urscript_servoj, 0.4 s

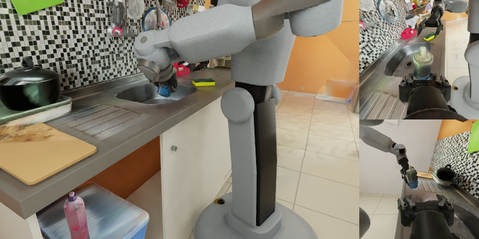R joints -44 57 -24 127 17 -26 -39, 229 176 147, -6 96 -29, 97 12 21, 84. L joints 151 -70 -94 -125 -31 -23 65, 164 344 91, 61 -59 -53, -79 -54 -31, 56. Camera -511 885 304, 69 -62 -37, -67 -74 0
servoj([-0.7661, 0.9980, -0.4196, 2.2183, 0.3017, -0.4592, -0.6787]) # right
rq_move(46) # right
servoj([2.6406, -1.2242, -1.6490, -2.1799, -0.5375, -0.4019, 1.1376]) # left
rq_move(115) # left

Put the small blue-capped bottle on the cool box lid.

servoj([-0.8357, 0.9127, -0.3641, 2.2741, 0.3323, -0.4751, -0.6369]) # right
rq_move(34) # right
servoj([2.6790, -1.3416, -1.6408, -2.0804, -0.5946, -0.4982, 1.2128]) # left
rq_move(218) # left
